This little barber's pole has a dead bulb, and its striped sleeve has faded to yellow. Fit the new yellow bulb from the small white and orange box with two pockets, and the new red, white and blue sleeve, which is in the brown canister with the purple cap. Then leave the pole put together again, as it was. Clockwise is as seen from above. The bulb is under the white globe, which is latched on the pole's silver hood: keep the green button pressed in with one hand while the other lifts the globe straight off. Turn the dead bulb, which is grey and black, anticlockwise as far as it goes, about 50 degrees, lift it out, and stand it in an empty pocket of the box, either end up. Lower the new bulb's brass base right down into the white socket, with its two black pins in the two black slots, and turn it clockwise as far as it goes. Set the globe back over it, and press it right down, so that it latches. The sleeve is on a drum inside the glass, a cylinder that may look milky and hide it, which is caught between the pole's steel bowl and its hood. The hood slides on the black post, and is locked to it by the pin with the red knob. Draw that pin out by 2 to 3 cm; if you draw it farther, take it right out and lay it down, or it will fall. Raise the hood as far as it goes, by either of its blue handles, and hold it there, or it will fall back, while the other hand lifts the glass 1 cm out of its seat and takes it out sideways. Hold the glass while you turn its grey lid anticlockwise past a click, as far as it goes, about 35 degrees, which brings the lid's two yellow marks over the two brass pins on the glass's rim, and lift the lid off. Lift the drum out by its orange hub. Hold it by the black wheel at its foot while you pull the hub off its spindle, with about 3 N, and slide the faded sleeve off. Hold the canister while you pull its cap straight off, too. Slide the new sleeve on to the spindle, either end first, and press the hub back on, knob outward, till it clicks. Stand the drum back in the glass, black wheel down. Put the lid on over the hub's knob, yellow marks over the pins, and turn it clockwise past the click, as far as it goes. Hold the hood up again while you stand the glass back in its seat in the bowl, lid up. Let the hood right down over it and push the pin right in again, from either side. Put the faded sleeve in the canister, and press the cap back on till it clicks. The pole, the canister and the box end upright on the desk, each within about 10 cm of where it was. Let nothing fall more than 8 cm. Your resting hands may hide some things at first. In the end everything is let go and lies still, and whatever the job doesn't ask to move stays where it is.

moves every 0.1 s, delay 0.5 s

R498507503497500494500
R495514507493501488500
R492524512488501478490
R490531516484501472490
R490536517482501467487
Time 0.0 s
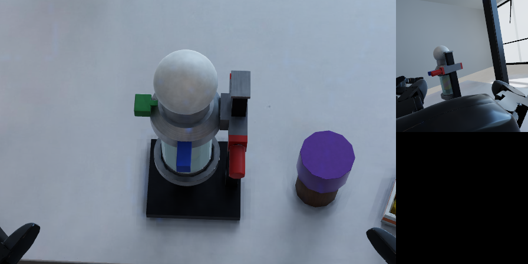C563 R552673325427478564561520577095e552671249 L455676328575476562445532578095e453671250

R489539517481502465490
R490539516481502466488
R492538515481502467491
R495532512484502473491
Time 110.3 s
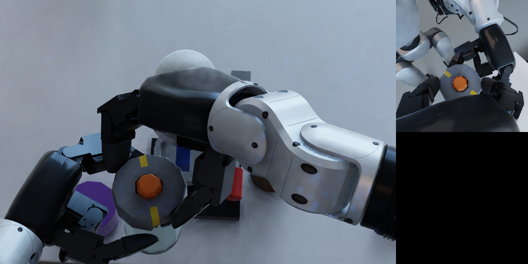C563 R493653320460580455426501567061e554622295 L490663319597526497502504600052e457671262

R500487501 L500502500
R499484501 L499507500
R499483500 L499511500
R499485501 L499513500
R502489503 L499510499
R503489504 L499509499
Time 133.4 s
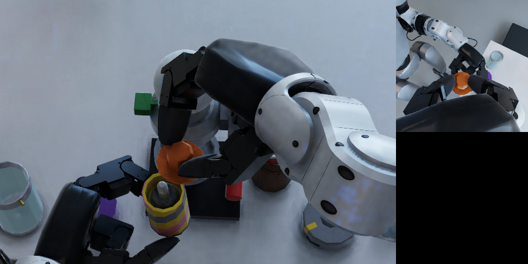C563 R504637321443579478461498592019e560620291 L495674320599511507493500600034e464673252

R525552512502522500490e508533485
R524553513503522500490e506531484
R517558511501523501490
R512561510500523501490
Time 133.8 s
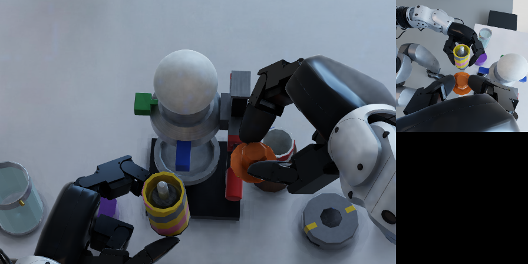C563 R519649324438578495492500600019e567628286 L495674320599511507493500600034e464673252

R500559509501523500490
R493559508502522499490
R488555505501519498490
R489551503501516498490
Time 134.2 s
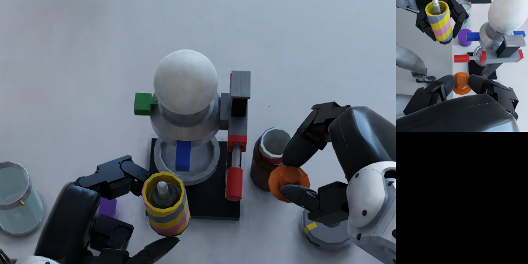C563 R527669327438578513519499598019e568642281 L495674320599511507493500600034e464673252

R496541501500509497490
R500535499500503497490
R501521498
R497512496
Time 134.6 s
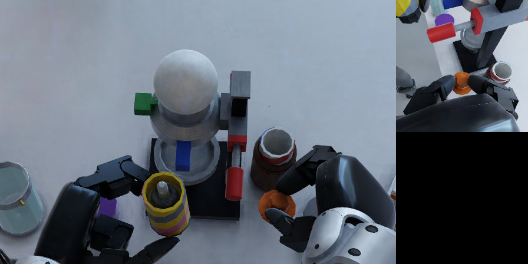C563 R524690329441576529544500590019e560656278 L495674320599511507493500600034e464673252

R496505495
R496504495
R496504495
R496504495
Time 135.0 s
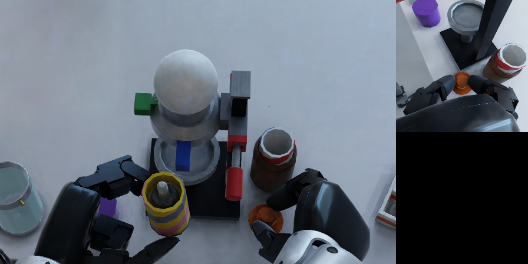C563 R523701330446577535553498585019e554661276 L495674320599511507493500600034e464673252

R497503496
R498502498
hold
hold
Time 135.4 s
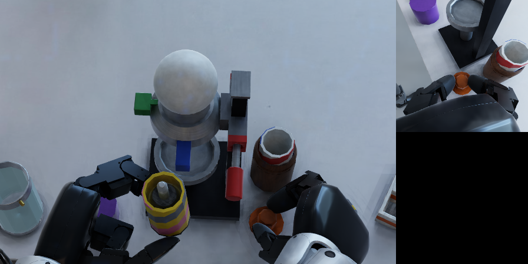C563 R523702330446577535552498585019e554661276 L495674320599511507493500600034e464673252

hold
hold
R500504500499500499490
R500509500
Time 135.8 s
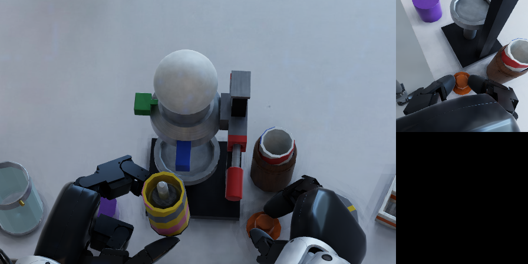C563 R523703329446577534551498586019e554662276 L495674320599511507493500600034e464673252

R500510500
R501508502
R501505501
R501503501
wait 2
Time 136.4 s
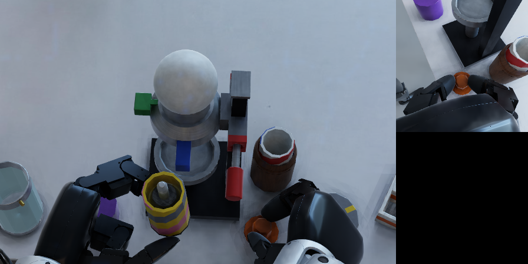C563 R522705329447578533551499586019e553662276 L495674320599511507493500600034e464673252

hold
R501500500500500499514
hold
R500500500500500499496
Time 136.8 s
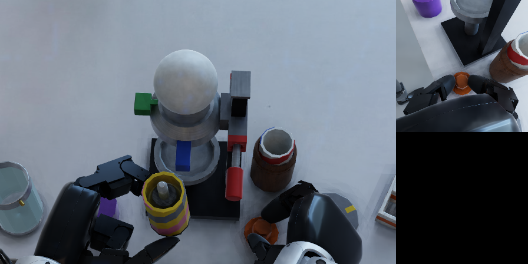C563 R522706329447578533551498586019e552662276 L495674320599511507493500600034e464673252

R500500500500500499493
R501499501500500499495
R501499501
hold
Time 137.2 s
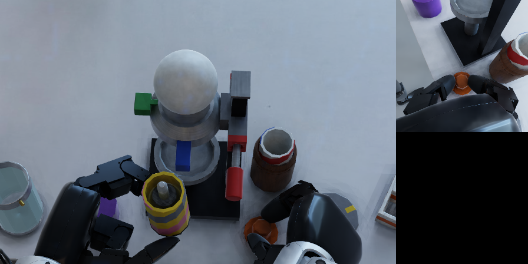C563 R522706329447578533551498586020e552662276 L495674320599511507493500600034e464673252

hold
R500500500500500500513
R500500500500500500513
R500500500500500500524
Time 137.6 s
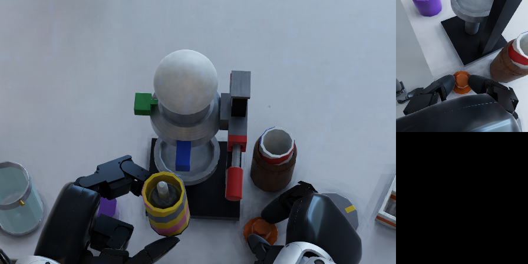C563 R522706329447578533551498586019e552662276 L495674320599511507493500600034e464673252

R500500500500500500523
R505490497500500500518
R510480495500500500513
R510461491500496503511
R509449488499492504509
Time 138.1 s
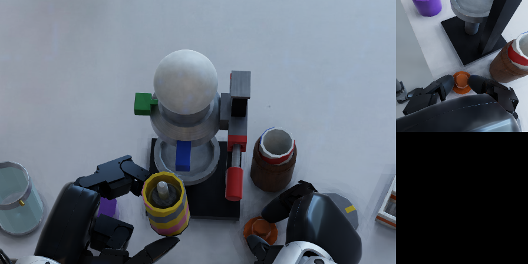C563 R522706329447579533551498586025e553662276 L495674320599511507493500600034e464673252

R503437488499485506511
R497432490499479507510
R493430491499476508512
R492431489499475508510
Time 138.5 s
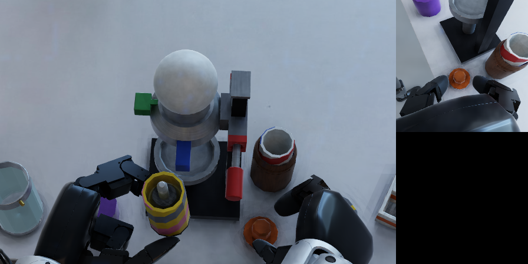C563 R526700328448579533550497586038e557659276 L495674320599511507493500600034e464673252

R480437488498474509512
R470442488499473509511
R456458488498474508512
R450472488498477507511
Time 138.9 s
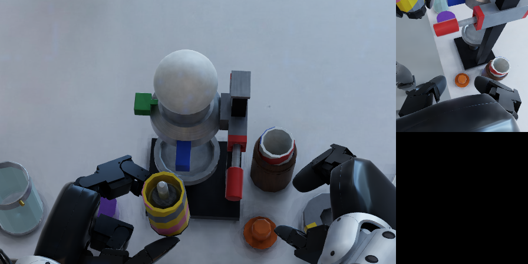C563 R528677326438576521531499595044e567649278 L495674320599511507493500600034e464673252

R455485491498483505510
R467490495498489504509
R484495500499495502507
R495496502500499501506
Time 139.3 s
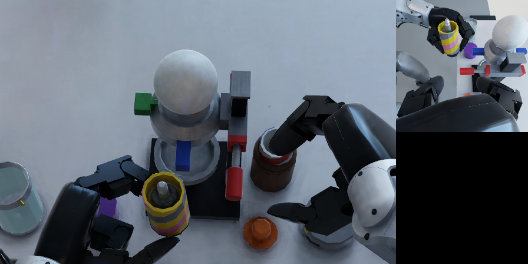C563 R519655324428570500499499600051e569637283 L495674320599511507493500600034e464673252

R500497503500501501506
R500496503501501501505
R500496503501501501505
R500496503501501502505
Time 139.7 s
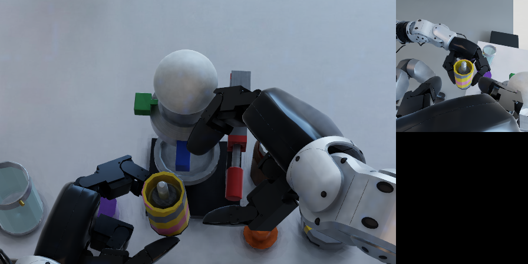C563 R504651320426566484479501598056e563634289 L495674320599511507493500600034e464673252

R500497503500501502505
R500498502500501501505
R500499501500500500505
R500500500500500500505
R500500500500500500505
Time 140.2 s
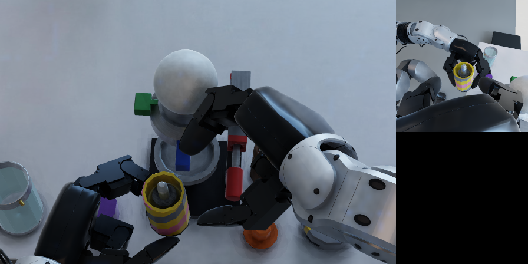C563 R504651321426566484479501598057e562634290 L495674320599511507493500600034e464673252

R500500500500500500505
R500500500500500500505
R495504499501500499500
R490509498
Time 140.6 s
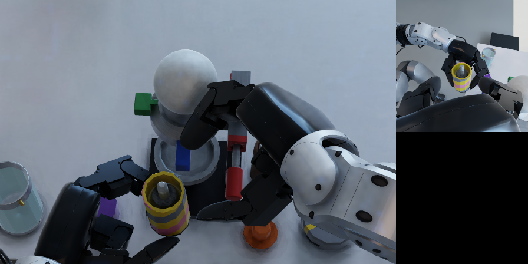C563 R504651321426565485480500598057e562634290 L495674320599511507493500600034e464673252

R487513497501500497500
R487515496501501496500
R488515497501501495500
R490514497501501496500e490501504
R495510498500501497500e496497503
R497505497
R499502498499500499460
